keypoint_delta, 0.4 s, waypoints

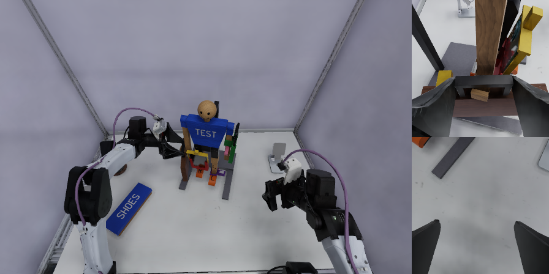R 246 624 333, -31 57 76, 92 0 38, 89. L -107 617 539, 100 7 3, 3 2 -100, 64. Camera 836, 0 72 69, 100 0 0

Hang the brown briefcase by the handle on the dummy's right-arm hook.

R500500501496499497504500501 L501509499500506549499508466
